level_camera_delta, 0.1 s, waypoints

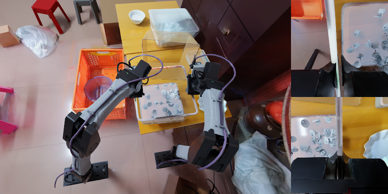R 283 676 370, -8 81 58, 99 3 10, 6. L 4 694 332, 6 93 37, 99 -10 9, 8. Camera 844, 7 90 42, 100 -8 0

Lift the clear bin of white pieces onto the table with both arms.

R527530525507494506494 L529521507503491500492
